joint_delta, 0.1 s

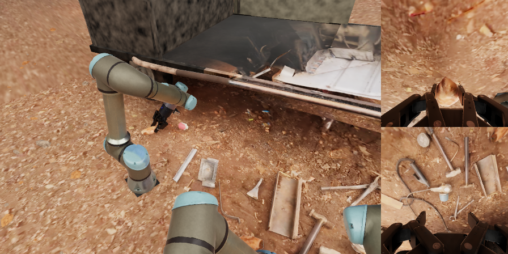R joints 44 -127 110 -96 -71 -40, 376 -470 423, 49 -2 -87, 3 100 -1, 88. L joints 101 -83 123 -95 -77 -162, 236 643 63, -60 11 -79, -19 -98 0, 47. Camera -256 -338 1103, 45 57 -69, 79 -62 0

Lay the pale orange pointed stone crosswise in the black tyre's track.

L440472544435598640460
